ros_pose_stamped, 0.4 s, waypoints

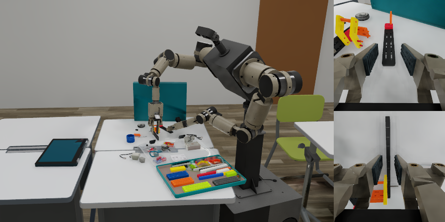R 443 -122 32, 5 5 -100, 100 -1 5, 21. L 331 -148 27, 25 -84 -49, -96 -28 -1, 38. Camera 993 1618 833, -32 -88 -34, -94 34 0
right_pose: {position: {x: 0.4430, y: -0.1225, z: 0.0318}, orientation: {x: 0.708, y: 0.705, z: 0.034, w: 0.000}}
right_gripper: {position: 0.0207}
left_pose: {position: {x: 0.3305, y: -0.1482, z: 0.0272}, orientation: {x: 0.686, y: -0.521, z: 0.408, w: 0.301}}
left_gripper: {position: 0.0383}

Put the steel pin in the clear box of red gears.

right_pose: {position: {x: 0.4522, y: -0.1246, z: 0.0751}, orientation: {x: 0.709, y: 0.704, z: 0.035, w: 0.000}}
right_gripper: {position: 0.0224}
left_pose: {position: {x: 0.3043, y: -0.1193, z: 0.0589}, orientation: {x: 0.665, y: -0.542, z: 0.400, w: 0.322}}
left_gripper: {position: 0.0394}
